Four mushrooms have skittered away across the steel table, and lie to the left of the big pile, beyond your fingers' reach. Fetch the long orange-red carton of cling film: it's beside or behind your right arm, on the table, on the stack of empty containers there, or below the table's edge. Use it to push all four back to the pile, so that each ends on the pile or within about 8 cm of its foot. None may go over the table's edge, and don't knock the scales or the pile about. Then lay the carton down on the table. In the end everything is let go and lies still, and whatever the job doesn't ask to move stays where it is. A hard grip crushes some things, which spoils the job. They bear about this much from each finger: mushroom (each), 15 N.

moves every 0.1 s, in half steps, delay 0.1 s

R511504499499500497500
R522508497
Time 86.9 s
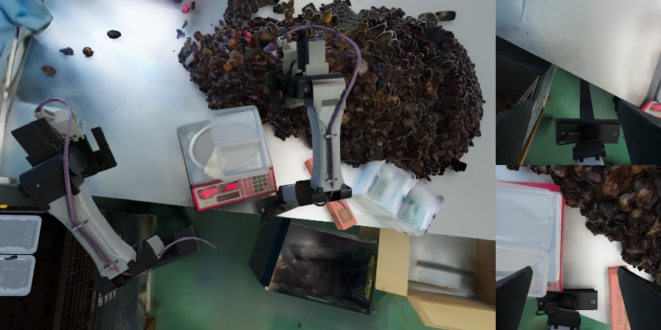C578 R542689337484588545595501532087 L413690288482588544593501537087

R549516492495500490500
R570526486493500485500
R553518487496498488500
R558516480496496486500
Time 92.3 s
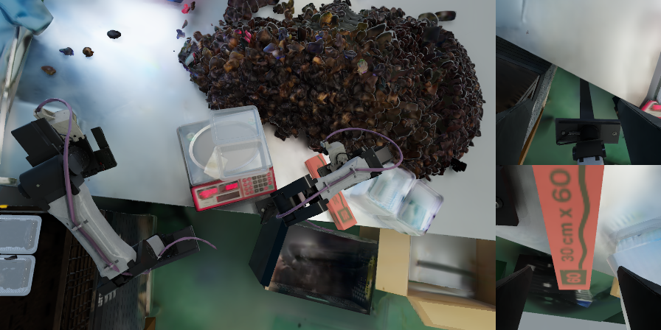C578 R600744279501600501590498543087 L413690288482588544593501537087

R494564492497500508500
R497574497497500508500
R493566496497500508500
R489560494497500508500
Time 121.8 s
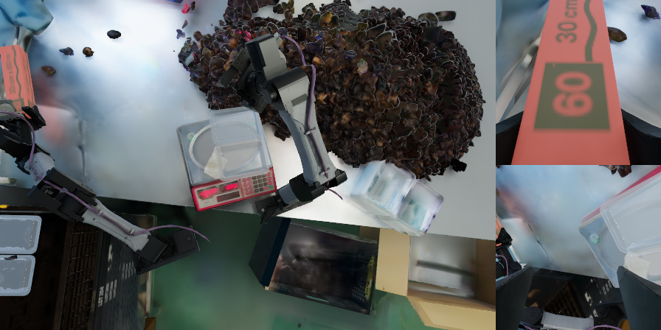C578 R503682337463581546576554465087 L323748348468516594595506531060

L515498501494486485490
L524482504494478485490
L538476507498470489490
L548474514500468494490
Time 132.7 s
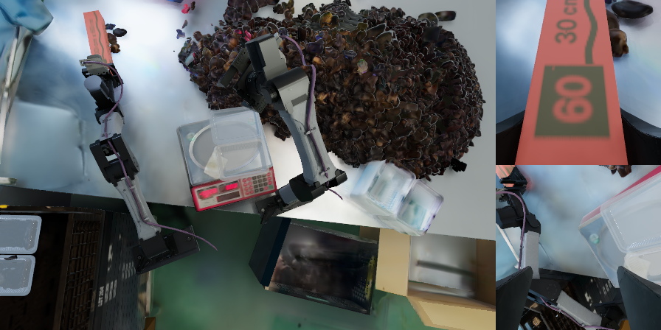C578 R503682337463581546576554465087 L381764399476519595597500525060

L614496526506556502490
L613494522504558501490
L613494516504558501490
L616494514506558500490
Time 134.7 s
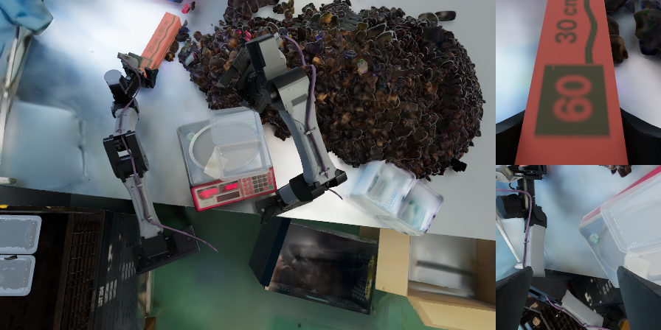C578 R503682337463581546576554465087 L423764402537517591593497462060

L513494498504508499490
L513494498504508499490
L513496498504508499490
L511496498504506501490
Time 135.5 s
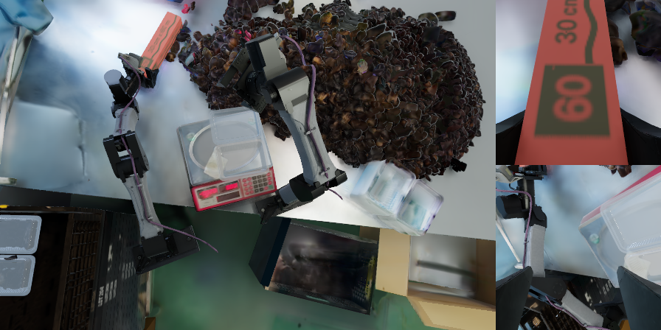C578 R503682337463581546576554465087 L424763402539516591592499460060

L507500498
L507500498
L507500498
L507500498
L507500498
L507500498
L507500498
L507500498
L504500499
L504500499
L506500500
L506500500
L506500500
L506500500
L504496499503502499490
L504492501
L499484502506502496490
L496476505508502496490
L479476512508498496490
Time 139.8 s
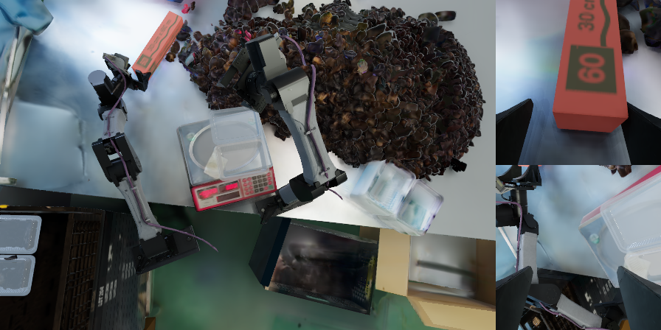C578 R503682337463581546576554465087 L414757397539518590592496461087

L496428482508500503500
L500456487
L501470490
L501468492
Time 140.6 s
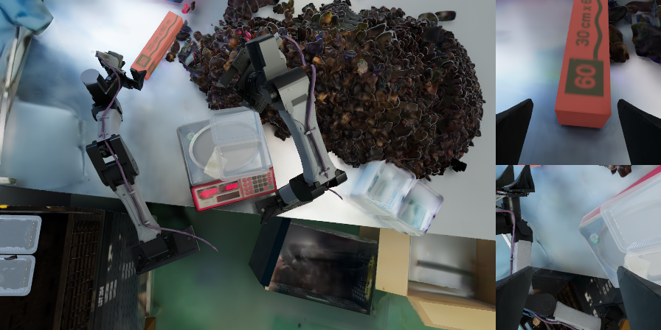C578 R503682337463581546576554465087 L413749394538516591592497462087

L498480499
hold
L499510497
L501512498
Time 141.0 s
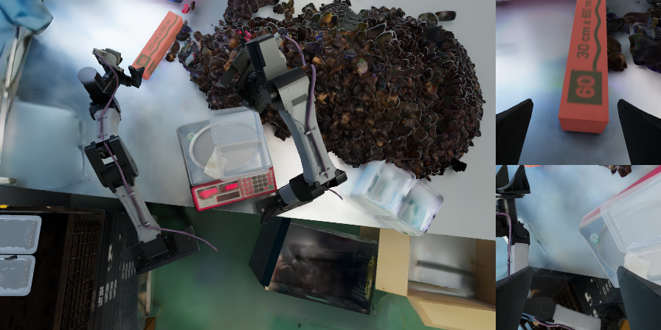C578 R503682337463581546576554465087 L412744394538514591592499462087

L500510500
L500506500
L500506500
L500506500
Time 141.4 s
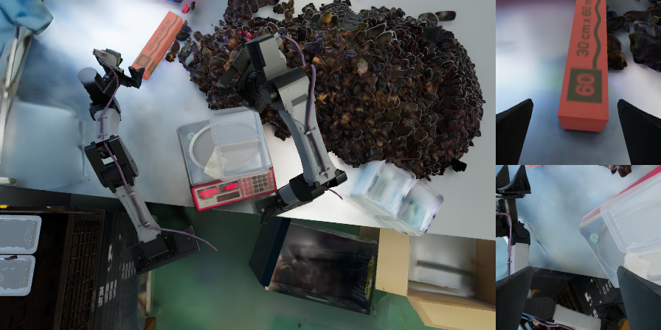C578 R503682337463581546576554465087 L412745394538515591592499462087

L500506500
L500506500
L500506500
L500506500
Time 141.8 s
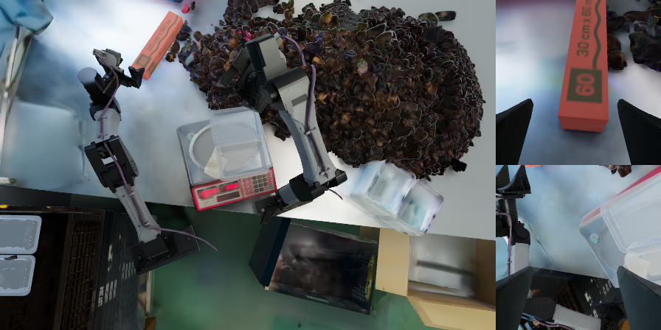C578 R503682337463581546576554465087 L412745394538515591592499462087

L500506500
L500506500
L500506500
L500506500
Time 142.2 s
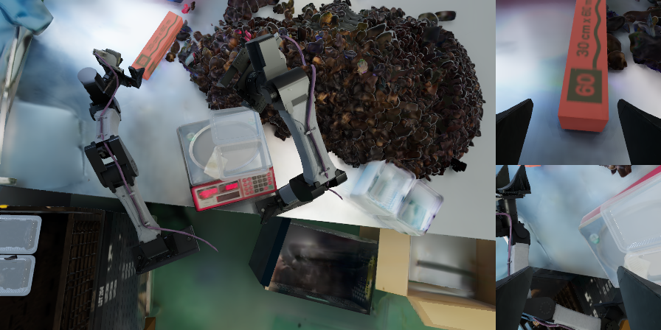C578 R503682337463581546576554465087 L412745394538515591592499462087

L502504501
L500504500
L500504500
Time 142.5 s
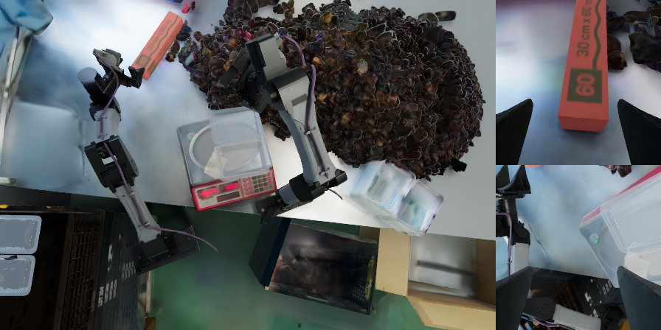C578 R503682337463581546576554465087 L412745394538515591592499462087

L500504500
L500504500
L500504500
L500504500
L500504500
L500504500
L500504500
L500504500
done
